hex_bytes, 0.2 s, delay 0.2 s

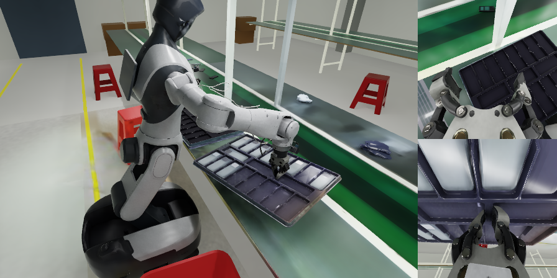R 305 721 880, 4 100 -1, 66 -3 -75, 14. L -68 646 1810, 82 57 2, 2 0 -100, 121. Camera 856, 0 52 86, 100 0 0

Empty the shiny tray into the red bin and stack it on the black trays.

5F68C66BA6FB83275AFFF800800800800800800000
